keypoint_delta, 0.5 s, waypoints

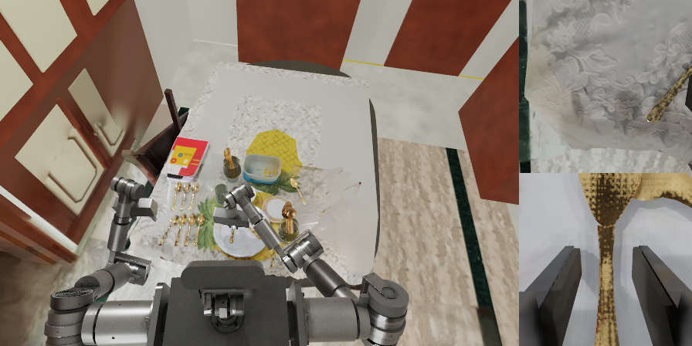R -81 1290 560, 1 100 9, 99 0 -14, 25. L -464 1218 559, 2 100 1, 100 -2 -3, 80. Camera 1316, 2 83 55, 100 -3 0

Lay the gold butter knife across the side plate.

R502509501494500498503501496 L498502498500500500500500500
